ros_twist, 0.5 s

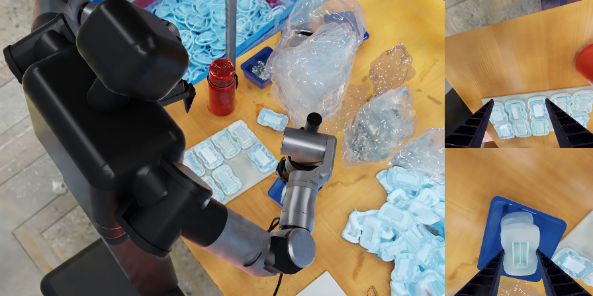R 371 -206 65, 0 0 -100, -53 85 1, 50. L 225 162 101, -2 -10 -99, 98 -20 0, 79. Camera -148 -560 1464, 27 36 -89, 80 -60 0

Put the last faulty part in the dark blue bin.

right_twist: {linear: {x: 0.000, y: -0.001, z: -0.018}, angular: {x: 0.01, y: 0.00, z: 0.00}}
right_gripper: {position: 0.063}
left_twist: {linear: {x: 0.000, y: 0.000, z: 0.000}, angular: {x: 0.00, y: 0.00, z: 0.00}}
left_gripper: {position: 0.080}
